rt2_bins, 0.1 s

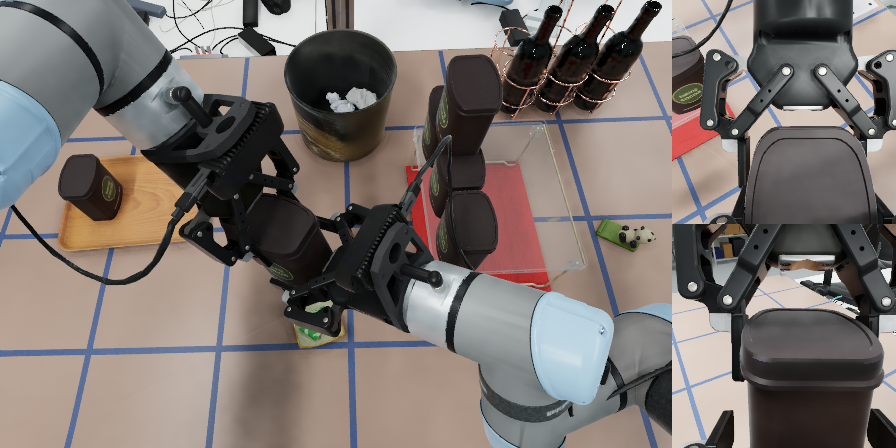R 374 67 322, 46 78 -43, 86 -50 0, 88. L 380 76 356, -25 -43 -87, -86 50 1, 71. Camera 183 1 804, 42 3 -91, -1 -100 -4

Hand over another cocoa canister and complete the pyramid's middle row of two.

0 128 128 128 128 128 128 13 128 128 128 128 128 128 163
